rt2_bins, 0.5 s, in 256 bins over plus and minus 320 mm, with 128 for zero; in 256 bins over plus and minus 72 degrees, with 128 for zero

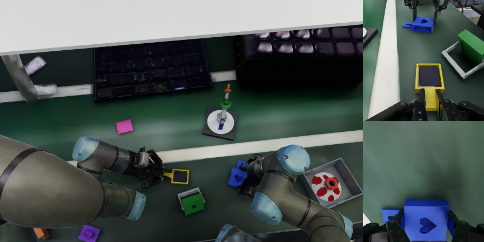R 310 -229 21, 11 23 -97, -91 42 0, 62. L 354 25 19, -13 -73 -67, -98 18 0, 18. Camera 72 2 1024, 43 -5 -90, -11 -99 0

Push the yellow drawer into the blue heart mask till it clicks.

0 128 128 128 128 128 128 98 128 128 138 128 128 128 225
